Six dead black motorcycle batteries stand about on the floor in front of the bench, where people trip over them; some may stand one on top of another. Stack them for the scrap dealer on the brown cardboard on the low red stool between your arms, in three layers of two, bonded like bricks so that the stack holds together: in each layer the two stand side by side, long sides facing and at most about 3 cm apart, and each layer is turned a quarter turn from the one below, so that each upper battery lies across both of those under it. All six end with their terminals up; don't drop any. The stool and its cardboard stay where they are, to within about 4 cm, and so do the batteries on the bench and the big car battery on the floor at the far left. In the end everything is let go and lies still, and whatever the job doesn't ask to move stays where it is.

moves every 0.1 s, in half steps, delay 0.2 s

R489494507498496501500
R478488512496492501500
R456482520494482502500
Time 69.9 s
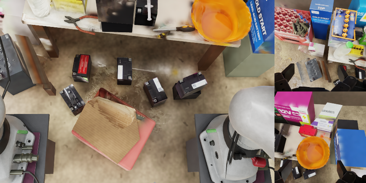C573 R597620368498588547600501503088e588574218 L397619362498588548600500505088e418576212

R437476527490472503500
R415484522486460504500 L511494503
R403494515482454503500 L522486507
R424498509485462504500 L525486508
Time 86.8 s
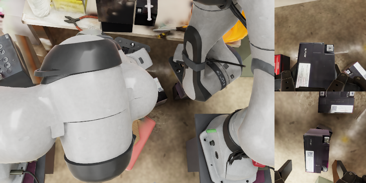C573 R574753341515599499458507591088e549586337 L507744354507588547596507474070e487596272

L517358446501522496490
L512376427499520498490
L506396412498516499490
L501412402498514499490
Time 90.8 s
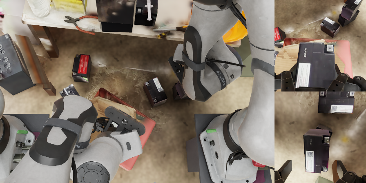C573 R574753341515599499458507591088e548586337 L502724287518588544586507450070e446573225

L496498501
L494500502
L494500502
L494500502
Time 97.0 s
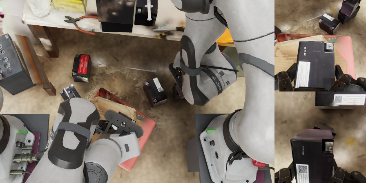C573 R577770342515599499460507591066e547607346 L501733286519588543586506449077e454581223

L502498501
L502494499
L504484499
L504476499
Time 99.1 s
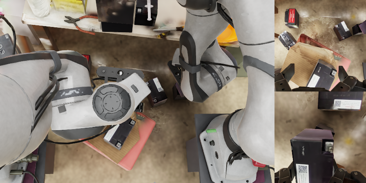C573 R575761342517599498456510589066e546595340 L499706301504598521600498491088e435552257

R431384497503482505490 L456500514481494505500
R427382498503482505490 L453502518481492505500
R439400504505486505490 L459504511485496504500
R437402504506486507490 L449510517482492503500
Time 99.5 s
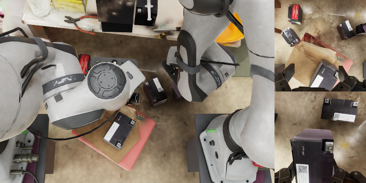C573 R567750339518598498449511585066e544582329 L495705305503599514600497497088e432550262

R433404503506488507490 L437518527478490504500
R426402503504486507490 L425522536474486503500
R434416507506488509490 L435522527476488504500
R427418507506488509490 L433534522478488502500
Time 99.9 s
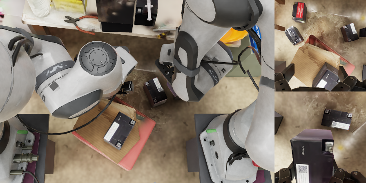C573 R561740337519598499445512582066e546570317 L489705312503600508600497505088e430549266

R427420507505490511490 L433546520478486502500
R423420506504490509490 L422554526477482500500
R433434511505492511490 L439546520482488501500
R423430508505492511490 L446550514483492498500
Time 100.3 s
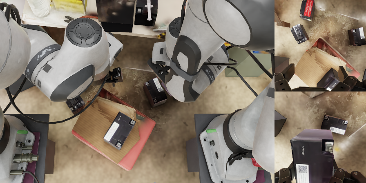C573 R554731335520598500440512579066e549561305 L481708318502600500599498516088e430549275

R415428506505492511490 L454552508487494497500
R419434507505494511490 L463546501489494499500
R406432504505492511490 L464548495489492499500
R398430504504492514490 L467548492489490499500
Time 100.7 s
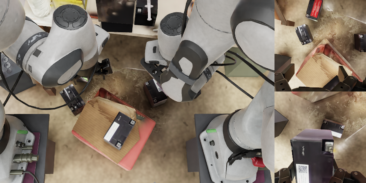C573 R547724334520598501437512577066e555556296 L474713324502600496598499522088e429550288

R390426506505490511490 L469548492489490499500
R401434516505492511490 L476540486492494500500
R395434517505492513490 L476546486492494500500
R391434516505492511490 L473552491494492500500
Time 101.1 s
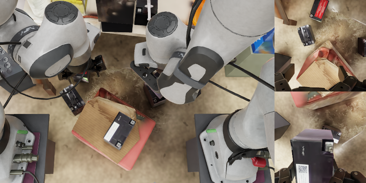C573 R538718329520598501433513573066e562552292 L469718326503600493596499528088e427552299

R382430514507492511490 L470560495492490500500
R393438519507492511490 L473554492492492500500
R384438516509492510490 L469568492492490500500
R381440512508492508490 L465582493492488500500
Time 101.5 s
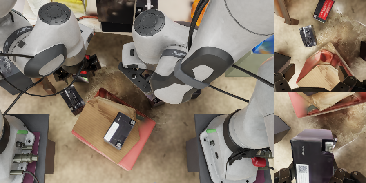C573 R529713326519598501431513571066e568550290 L465723327504600492594499534088e429556308

R373438506508490508490 L459596494492486500500
R385446509508492508490 L464586491492490500500
R379448503507494511490 L464592489492490502500
R378452499506494509490 L464598489494492502500
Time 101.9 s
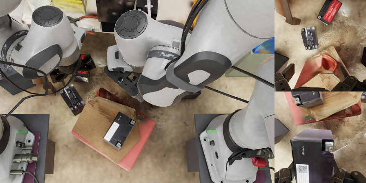C573 R519708323519598502427512567066e569550289 L461732329506599491590498543088e432562318

R370454494506492509490 L460606490494490502500
R383460502506492509490 L465592486494494502500
R380468498508492508490 L463596485495494503500
R378476492508492506490 L463600485497494503500
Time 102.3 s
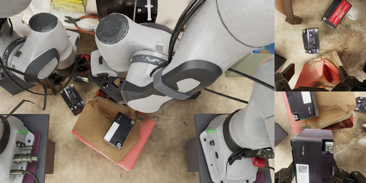C573 R508705317517598502425512565066e567550286 L457743330508599490587498550088e435573330

R370482486508490506490 L461608485497492503500
R383482493508492506490 L464594482497494503500
R381492488508490506490 L466596482497496503500
R382502483508490506490 L466598482497496503500
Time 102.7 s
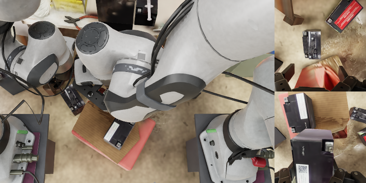C573 R499705312517599503422511562066e561551284 L454754330508599490584499555088e437586340

R376508476506488507490 L464604482499494502500
R388504484506490507490 L466588482
R393516486506488507490 L470578479
R402522490506488507490 L474564480
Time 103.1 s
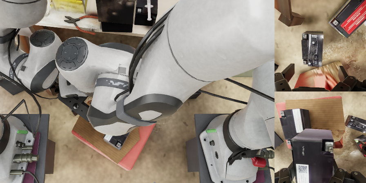C573 R490708305517598505420511559066e553554280 L452765330509599490581498559088e438598346

R409524493504488509490 L477554481
R412522494504488509490 L475544484497504503500
R415518497503490512490 L475538482497504505500
R420512504503490512490 L473528482499506504500
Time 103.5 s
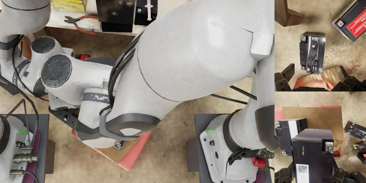C573 R485713301519598506418512556066e546558277 L452772330510599490580498560088e438607349

R426508509503490512490 L474522480499506504500
R433506513503490512490 L474516480499506504500
R436504515503490512490 L474514480497508505500
R438502514501492512490 L474512480497508505500
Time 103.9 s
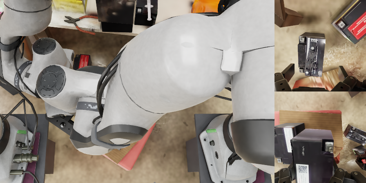C573 R482718299519598507417512554066e541561275 L452775330510599490579498561088e438609350

R438502514501492512490 L474512480497508505500
R438500514502492514490 L476510479497506503500
R440494516502492514490 L483506484
R441490518501494512490 L491502490
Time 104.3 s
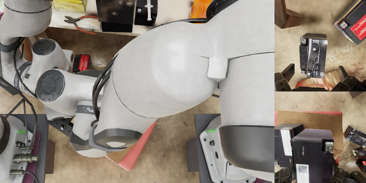C573 R482720298519598507416512553066e539563275 L450776329509599489580500559088e438610350

R443486519501494512490 L497498497
R443484519501496512490 L500496500
R443482519501496512490 L501496502
R442482517501496512490 L501496502
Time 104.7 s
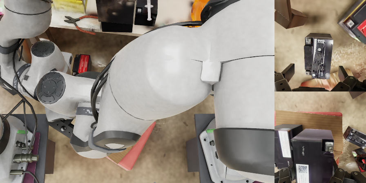C573 R481721298519598508415512552066e538563275 L449777328508599488581501558088e438612350

R450484515501496510490 L501496502
R466488511502496508490 L502496501
R485496506 L502496499
L502496499
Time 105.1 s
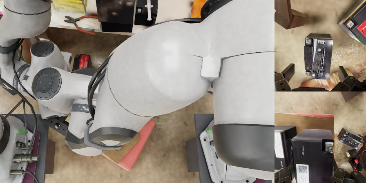C573 R474719300513599508414508551066e538563275 L449777328508599488581500559088e438612350

R506504498 L502496499
R506504500 L502496499
R504502501 L502496499
L502496499
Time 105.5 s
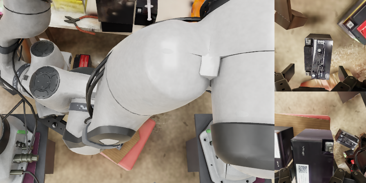C573 R474719300513599508414507550066e537564276 L449777328508599488581500559088e438612350

L502496499
R502496499 L502496499
R502496499 L501496498
R504496499
R504496499
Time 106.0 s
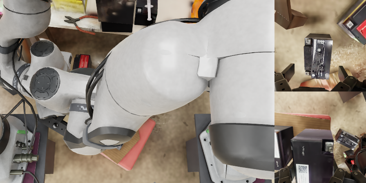C573 R474720300513599509413507549066e537564276 L449776328508599488581500559088e438611350

R504496499
R504496499
R502496499
R502496499
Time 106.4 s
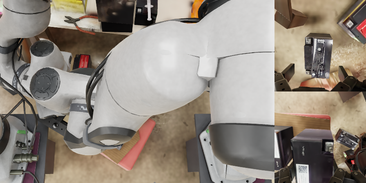C573 R474720301513599509414507550066e537564276 L449776328508599488581500559088e438611350

R502496499
R502496499
R507500496 L500510500
R513506493 L500518500500502500500
R525510485 L499528498
R536514478 L499538498501504502500
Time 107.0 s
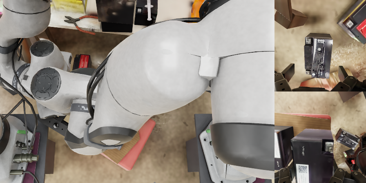C573 R475720300513599509414507550066e538564276 L449776328508599488581500559088e438611350

R540520471 L501548498
R539524469 L501558498
R528530474 L504562499
R518534481 L504566499
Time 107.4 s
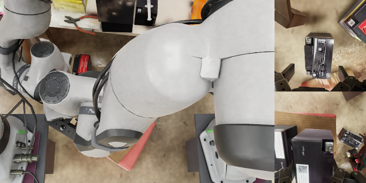C573 R480722298513599509414507550066e538563275 L449778327508599487582501558088e438614351

R507526488 L502554501
R498532494 L502550501
R495536497 L503546503
R494540500 L503544503
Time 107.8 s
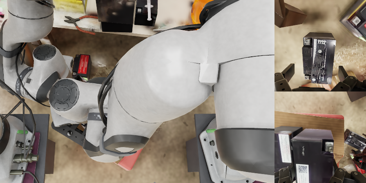C573 R483725296513599509414507550066e538564275 L449783326508599487582501558088e438618352

R496542499 L503542503
R494542500 L501540502
R492540500 L501540502
R490536501 L501538502
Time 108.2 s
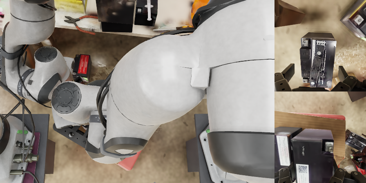C573 R483728296512599509413506549066e536565274 L449786326508599487582501558088e439621352

R490534501 L501538502
R488530501 L499534502
R488526501 L499530502
R489522499 L499526502
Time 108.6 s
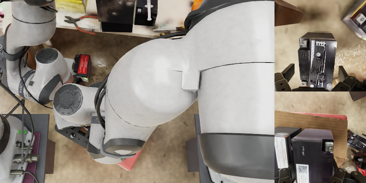C573 R483730296512599510413506549066e534567274 L450788326509599487582501558088e439623352

R489520499 L499524502
R489520499 L499524502
R492518500 L497522503
R494516502 L497516503
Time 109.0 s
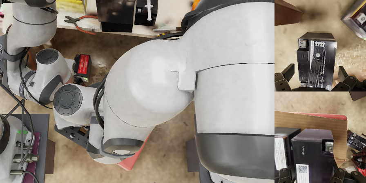C573 R483731296512599509413506550066e533568274 L450789326508599487582500557088e440625352

R496510501 L495510503
L497504503
L497498503
R502494499 L498496501
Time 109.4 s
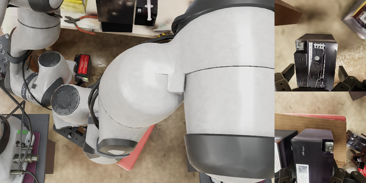C573 R482733296513599509414507551066e531569274 L450791326507599488582501557088e441627351

R502494499 L500494500
R502494499 L499494498
R502494499 L499494498
R502494499 L499494498
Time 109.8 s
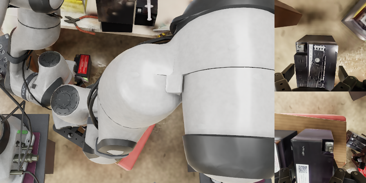C573 R482733296513599509414507551066e531570274 L449792326507599489582501557088e441628351

R502494499 L499494498
R502494499 L499494498
R502494499 L499494498
R504496499 L499494498
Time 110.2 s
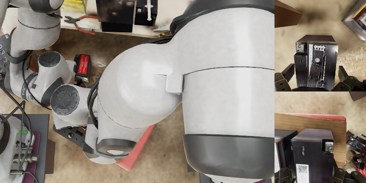C573 R482733296513599509414507550066e531570274 L449792326507599489582501557088e441628351

R504500499 L499494498
R506502498 L499494498
R506504498 L502496499
R506506500 L502496499
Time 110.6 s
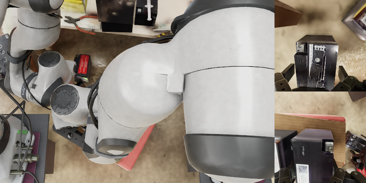C573 R481733296513599509413507550066e531569274 L449791326507599488582501557088e441627351

R506508498
R506508498499502498514 L504498499499500498460
R506508498499502498509 L503500497499500498460
R506508498499502498509 L504500499499500498460
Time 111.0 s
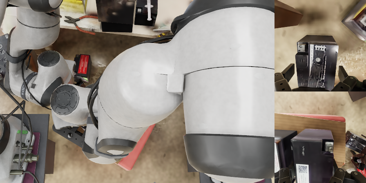C573 R481733296513599509414507550066e531569274 L449791326507599489582501557085e441627351

R508510500 L504502499499502498460
R516520500 L501502498500502500460
R519526501 L501502498500502500460
R516526500 L501502498500502500460
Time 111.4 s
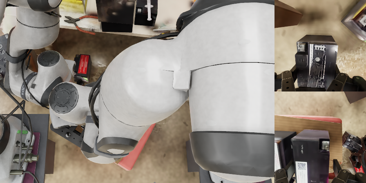C573 R480731296511599508414506550075e532568275 L449791327507599489582500557068e441627351

R512524499
R504518501
R498512501
R496506501
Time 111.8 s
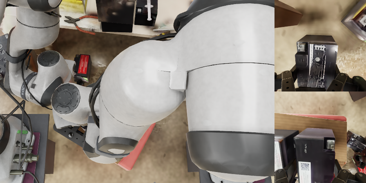C573 R483733296513599508414507550075e531569275 L449791327507599489582500557068e441627351

R496498499 L505490503
R496490499 L511478510
R496476499 L512454513500496500490
R496464499 L515428517500488500490
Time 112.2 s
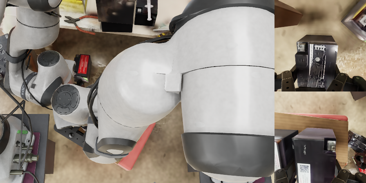C573 R483734296514599508414508550075e531570275 L449791327507599489582500557068e441626351

R496444501501500502500 L516392523501484502490
R499426502 L511362528501480502490
R513410536499490504513 L506344530499480504490
R530402569500480506513 L501336529500480506490
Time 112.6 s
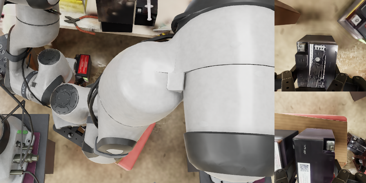C573 R481731296514599508414508550075e533568276 L452785328509599490580499560068e440620351

R552420588500474506511 L500340525500482506490
R566442594497472505500 L499348521500484506490
R571462589497470505500 L503356518500486506490
R551474559500476506500 L499388513499488504490
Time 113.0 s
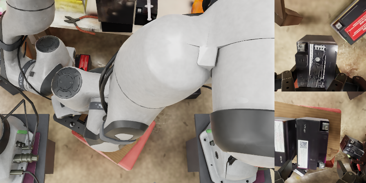C573 R485722306511599508410507543088e539563280 L454768332508599490577500564068e439603347

R550490551500476508500 L502390516501488504490
R551502545498472509500 L506386521501488504490
R559510551496470509500 L508378525501486504490
R567522553496470507500 L514366529503486503490
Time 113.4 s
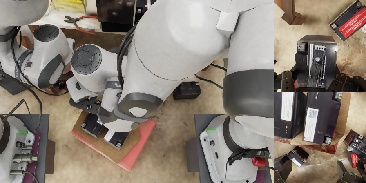C573 R492722316509599508406506532088e543560286 L455757333507599490575502566068e437588341

R569532550496470507500 L517358533505486503490
R567540544496468507500 L517356533505486503490
R546530527498476507500 L511382526505488503490
R545538521495476505500 L512384524505488503490
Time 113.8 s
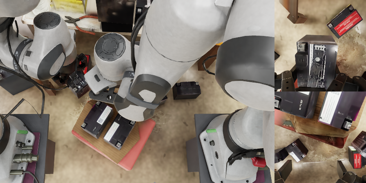C573 R503727324506600506402504519088e543561293 L458744336506599489573503568068e435575332

R546544517495474505500 L516384521505488503490
R555554519493470506500 L523376523505486503490
R543542516495478505500 L519394524507488502490
R545548515495478505500 L523390523509488502490
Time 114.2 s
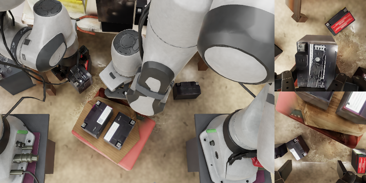C573 R510733328504600504400504509088e541565301 L460733336506599488572504570068e431563320

R545552513495476505500 L526388520509486502490
R551560512493472506500 L531382517507486502490
R539548508495478505500 L523400519507488502490
R540554510493478504500 L531398515509488502490
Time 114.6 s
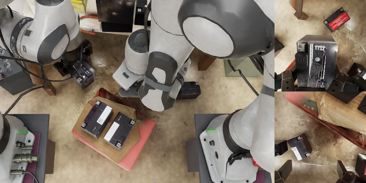C573 R518741330503600501400503499088e539571311 L464723336505599488570505571068e428556308

R537558513493478504500 L537396507509486502490
R539568517491474504500 L548390500508484500490
R529554515493480506500 L542406503508486500490
R531560517493478504500 L550408493510486497490
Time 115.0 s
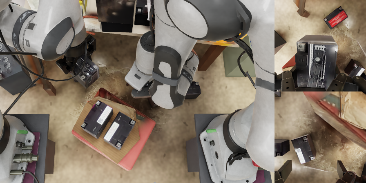C573 R526749331504600497401503489088e538579320 L468713335505599488568506573068e427551296

R532566519493476504500 L557410481510486497490
R537574521493472504500 L568408468507484496490
R527558518495478503500 L558420479507488496490
R528560522495478503500 L560426470509488496490
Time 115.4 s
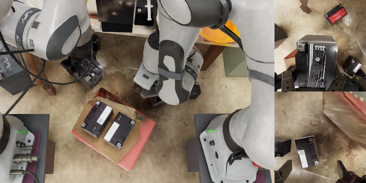C573 R532758333504600493402503480088e538587329 L474706330505599488565506576068e426548284

R529564523493476504500 L563432463509486494490
R530570529492472502500 L571436448507484494490e465498406
R525554524494478502500 L561442464507486494490e467500422
R520548522496482501500 L563448457506486492490
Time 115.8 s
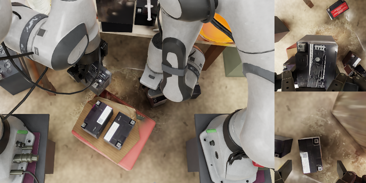C573 R537767335505599489405501470088e539596336 L479702323505599489563506578068e425548275

R515540517496482501500 L566454452506484490490
R510538514496480501500 L571458440506482490490
R507526511498484501500 L563458457506486490490
R504516509498488501500 L562464459508486490490
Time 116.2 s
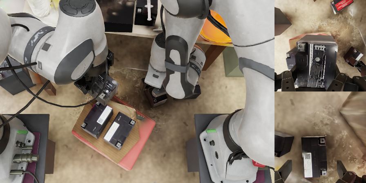C573 R539774338505599487407500464088e541604341 L484701313505599489560506580068e424548269

R503506505500492500500 L559470466507486488490
R503498503500492500500 L558474470507484488490
R503494503500494500500 L559476472507486488490
R503494503500494500500 L558478479507486488490
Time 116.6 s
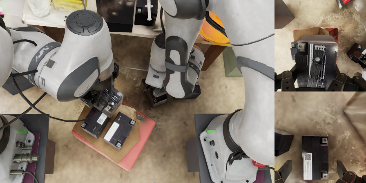C573 R540777338505599487408500462088e542606342 L488701305506599489557506582068e423548267

R503494503 L555476488507488488490
R505494505 L552480495505488488490
R505494503 L551482497505488488490
R502494501 L551486499505488488490
